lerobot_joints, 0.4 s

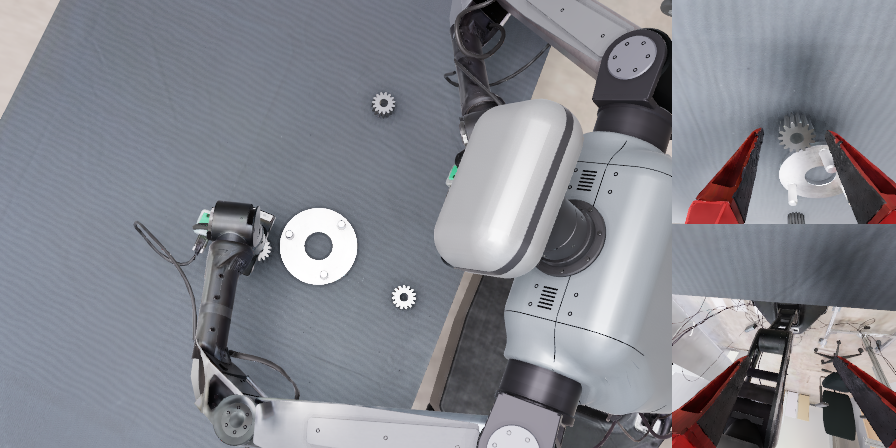R joints -1 144 -23 -23 -91 118, 60 -117 86, -39 19 -90, -4 -98 -19, 85. L joints -22 162 -87 20 84 -75, 440 100 39, 1 0 -100, -2 -100 0, 61. Camera 237 226 1376, 6 -16 -98, -93 -37 0
{"right_j1.pos": -0.7, "right_j2.pos": 144.1, "right_j3.pos": -23.0, "right_j4.pos": -23.0, "right_j5.pos": -90.7, "right_j6.pos": 118.2, "right_grip.pos": 99, "left_j1.pos": -22.1, "left_j2.pos": 161.6, "left_j3.pos": -86.7, "left_j4.pos": 20.4, "left_j5.pos": 84.2, "left_j6.pos": -74.9, "left_grip.pos": 71}

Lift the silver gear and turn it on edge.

{"right_j1.pos": -0.7, "right_j2.pos": 144.1, "right_j3.pos": -23.0, "right_j4.pos": -23.0, "right_j5.pos": -90.7, "right_j6.pos": 118.2, "right_grip.pos": 99, "left_j1.pos": -20.2, "left_j2.pos": 162.3, "left_j3.pos": -88.4, "left_j4.pos": 21.4, "left_j5.pos": 83.3, "left_j6.pos": -73.9, "left_grip.pos": 70}
